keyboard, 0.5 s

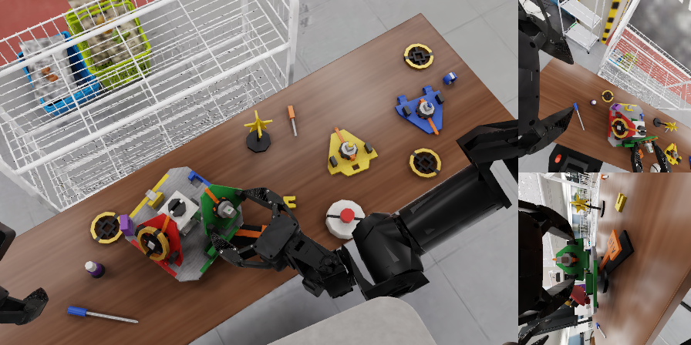R -68 954 289, -74 40 55, -60 0 -80, 90. L -385 850 156, 1 91 42, 86 21 -47, 98. Camera 1089, 0 93 36, 100 0 0

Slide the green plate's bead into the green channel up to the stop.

R> d1 f3 s4 q1 l1 x17
